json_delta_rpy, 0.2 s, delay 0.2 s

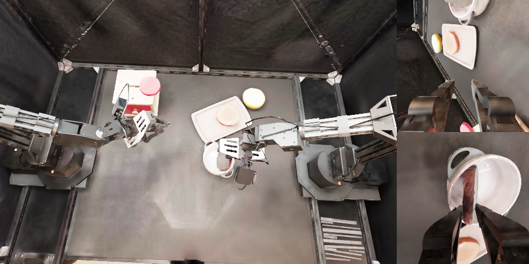R 28 -120 83, 0 24 -97, 4 97 24, 15. L 96 111 157, 47 -64 -61, -29 54 -79, 25. Camera -199 -5 871, 37 0 -93, 4 -100 2

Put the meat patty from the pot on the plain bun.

{"right": {"position": {"x": 0.1, "y": 3.5, "z": 31.2}, "grip": 0.13}, "left": {"grip": 0.41}}
